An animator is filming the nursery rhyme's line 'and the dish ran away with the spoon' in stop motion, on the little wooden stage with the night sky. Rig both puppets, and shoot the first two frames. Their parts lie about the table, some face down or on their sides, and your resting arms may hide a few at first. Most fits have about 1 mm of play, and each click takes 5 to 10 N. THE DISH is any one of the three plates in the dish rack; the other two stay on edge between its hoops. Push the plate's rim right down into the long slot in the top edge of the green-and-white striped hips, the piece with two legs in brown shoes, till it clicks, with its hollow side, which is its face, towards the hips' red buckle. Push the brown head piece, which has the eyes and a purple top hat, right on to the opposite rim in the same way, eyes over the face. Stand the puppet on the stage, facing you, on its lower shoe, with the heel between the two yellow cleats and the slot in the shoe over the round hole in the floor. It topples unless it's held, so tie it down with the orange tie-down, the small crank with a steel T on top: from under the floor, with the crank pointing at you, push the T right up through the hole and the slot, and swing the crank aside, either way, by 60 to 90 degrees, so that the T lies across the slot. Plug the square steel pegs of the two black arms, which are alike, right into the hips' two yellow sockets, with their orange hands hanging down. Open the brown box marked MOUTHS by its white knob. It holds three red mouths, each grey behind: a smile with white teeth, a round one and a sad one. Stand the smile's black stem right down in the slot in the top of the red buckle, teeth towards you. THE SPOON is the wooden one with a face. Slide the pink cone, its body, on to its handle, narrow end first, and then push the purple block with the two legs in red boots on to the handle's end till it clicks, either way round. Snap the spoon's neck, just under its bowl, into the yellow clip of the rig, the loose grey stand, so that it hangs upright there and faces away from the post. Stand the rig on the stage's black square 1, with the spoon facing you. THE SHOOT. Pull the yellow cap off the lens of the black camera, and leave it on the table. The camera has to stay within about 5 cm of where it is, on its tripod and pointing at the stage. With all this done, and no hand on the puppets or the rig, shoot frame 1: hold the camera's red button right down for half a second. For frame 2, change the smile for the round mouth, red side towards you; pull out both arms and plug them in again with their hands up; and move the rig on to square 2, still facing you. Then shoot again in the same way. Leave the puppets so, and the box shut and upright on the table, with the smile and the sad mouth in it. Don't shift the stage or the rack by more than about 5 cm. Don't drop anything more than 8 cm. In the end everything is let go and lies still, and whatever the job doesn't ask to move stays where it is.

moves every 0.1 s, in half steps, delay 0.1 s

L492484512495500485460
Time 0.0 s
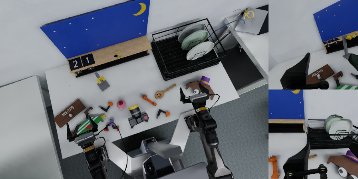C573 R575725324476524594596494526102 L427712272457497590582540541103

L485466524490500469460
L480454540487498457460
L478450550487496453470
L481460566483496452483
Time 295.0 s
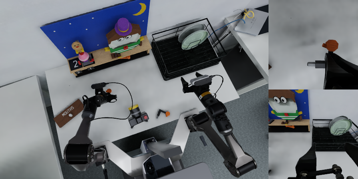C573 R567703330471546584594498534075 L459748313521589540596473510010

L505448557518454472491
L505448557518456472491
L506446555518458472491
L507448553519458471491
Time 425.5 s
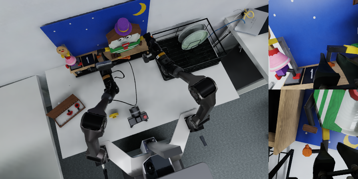C573 R511709393448501585478403488036 L444713366461495592588529539036

R497514514 L493500514
R501514509 L497500509
R502516507 L497500508
R502516507 L498500506
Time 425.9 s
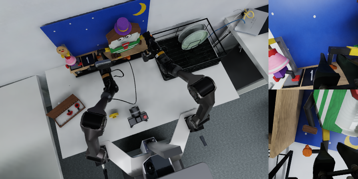C573 R510709395448501585478403487036 L443714367461496592588529538036

R502516507 L498500506
R502516507 L498500506
R502516505 L498500506
R502514505
R503514503
R503514503
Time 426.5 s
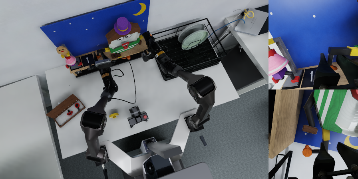C573 R510709395447501585477404487036 L443714368461496592588529538036

R503512503
R503512503
R503512503
R503510503
R503510503
R503510503
R503510503
R504510501
R504510501
R503510503
R503510503
R503510503498502499464 L500500500500498500464
R504510501498502499464 L500500500500498500464
R502504501500500500478 L501498498500500500479
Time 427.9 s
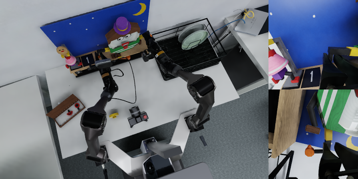C573 R510710395447502585476404488004 L442714368461495592587530539011

L503500499500500500490
R503504499 L503500499500500500491
R503504499 L503500499500500500491
R503504499
R503504499
R503504499
R503504499
R503504499
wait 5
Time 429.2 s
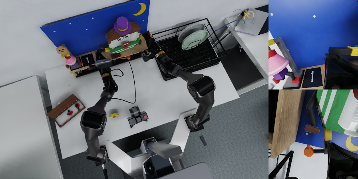C573 R510710395447502585477404487000 L443714368461495592587530539011

hold
R500500500500500500536
R500500500500500500536
R497496501499500502526
R492480497505500504507
R491474497507498505500
